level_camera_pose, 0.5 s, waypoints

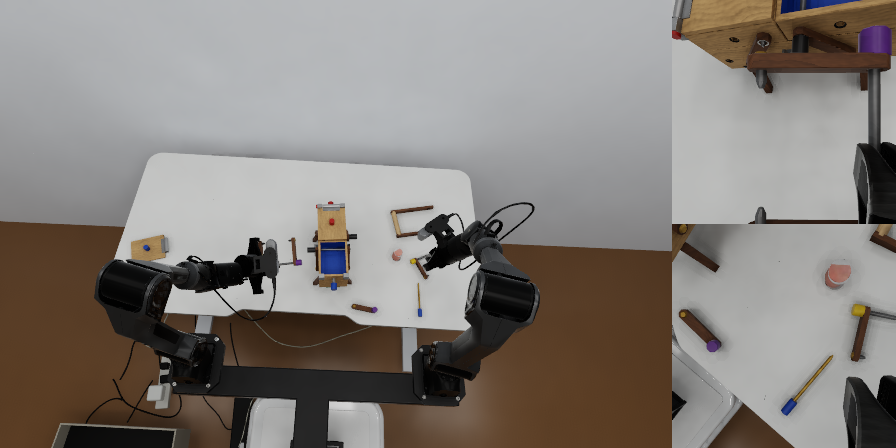R 287 992 418, -27 94 18, 80 11 59, 12. L -144 1006 400, 53 78 34, 11 34 -93, 6. Camera 1200, 2 89 46, 100 -2 0
R572748354473594518580511559012 L464752350553578534511534407006

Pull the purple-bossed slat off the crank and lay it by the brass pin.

R541725370449582528555506583038 L483728372571556543499562422000
